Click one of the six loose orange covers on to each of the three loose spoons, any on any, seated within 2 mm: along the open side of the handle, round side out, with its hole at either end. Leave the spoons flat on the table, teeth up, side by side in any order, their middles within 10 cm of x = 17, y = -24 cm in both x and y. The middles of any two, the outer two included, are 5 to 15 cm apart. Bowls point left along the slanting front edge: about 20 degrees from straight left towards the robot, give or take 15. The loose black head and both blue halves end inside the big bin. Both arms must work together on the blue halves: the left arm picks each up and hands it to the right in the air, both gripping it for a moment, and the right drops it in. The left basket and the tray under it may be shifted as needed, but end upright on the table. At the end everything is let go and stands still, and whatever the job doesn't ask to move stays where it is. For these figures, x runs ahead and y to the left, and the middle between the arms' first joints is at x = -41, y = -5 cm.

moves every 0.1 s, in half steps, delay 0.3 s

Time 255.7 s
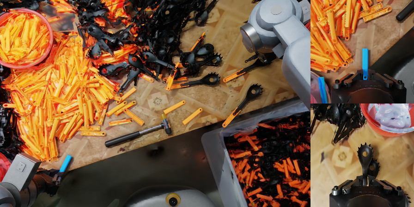C580 R580676319531594515547498412012e593585228 L429682229504599510590500457012e393530186

R544496381e612472427 L547454514500510496490e530456521
R552492386 L560458523502516496490
R550500384 L568460530502518494490
R550508382 L572460532503520492490
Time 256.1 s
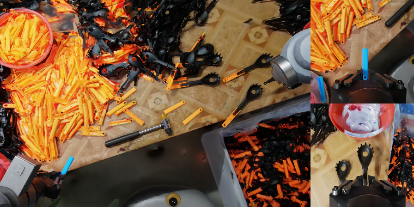C580 R592669296530594516547499412012e623582214 L435672229505599509590499455012e395522184

R547528390 L569460534502520494490e549460538
R547546395e557480420 L570462532502520494490e561454543
R547564395e546484426 L571470536504518494490
R547568397 L571476540504518494490
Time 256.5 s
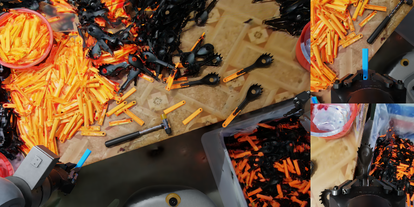C580 R603669275530594516548499412012e640578199 L447664235510599510584497445012e400517188

R544576399 L575488538505518492490
R544578403 L575498540504518494490e556494553
R539592421 L577504538504518494490e562496557
R531604436 L577504542504518494490
